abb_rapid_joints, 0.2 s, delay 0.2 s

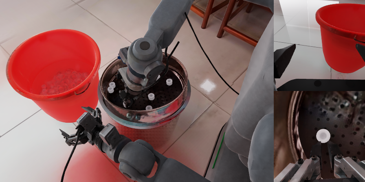R joints -163 -71 111 104 162 31 76, 400 37 314, 19 2 -98, -53 -84 -12, 12. L joints 78 -79 -31 -115 -11 25 6, 534 193 363, 94 -18 -29, -17 -98 4, 101. Camera 157 439 1078, 26 -51 -82, -89 -45 0
T_ROB_R: MoveAbsJ [-163.0,-71.2,110.9,104.0,162.0,31.3,75.9], vmax, fine, tool0;
T_ROB_R: g_MoveTo 12.3;
T_ROB_L: MoveAbsJ [78.1,-79.3,-30.7,-114.8,-10.8,25.2,6.3], vmax, fine, tool0;
T_ROB_L: g_MoveTo 101.4;

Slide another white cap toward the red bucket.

T_ROB_R: MoveAbsJ [-162.5,-71.4,110.9,100.8,162.7,27.7,76.2], vmax, fine, tool0;
T_ROB_R: g_MoveTo 12.4;
